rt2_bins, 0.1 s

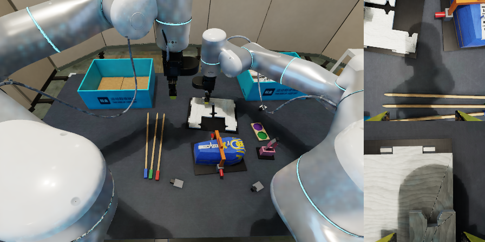R 846 -133 36, 0 0 -100, 99 -15 0, 62. L 642 60 281, 0 0 -100, -100 1 0, 63. Camera 141 35 736, 61 -2 -79, -3 -100 0

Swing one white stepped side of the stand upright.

0 128 128 127 128 128 128 72 128 128 128 128 128 128 70
